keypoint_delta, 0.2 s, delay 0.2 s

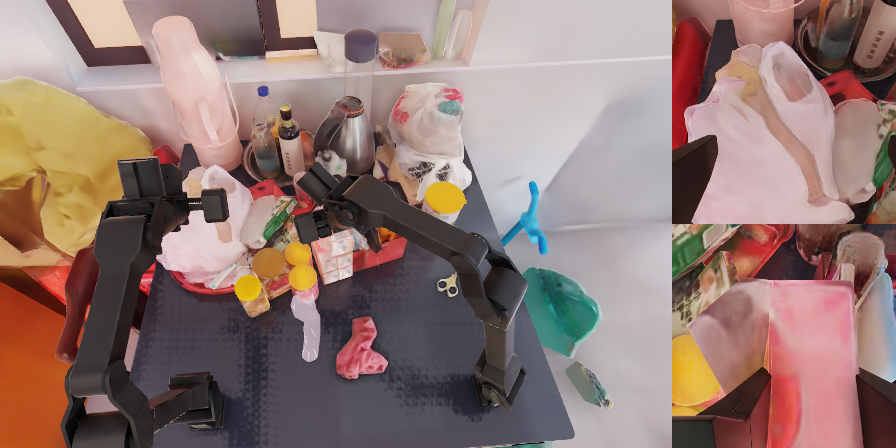R -12 679 470, -15 86 48, 95 -2 33, 30. L -308 581 459, -4 63 77, 100 0 6, 86. Camera 877, -1 83 56, 100 2 0

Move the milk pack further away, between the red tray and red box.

R500495497523495515467497495 L500500500
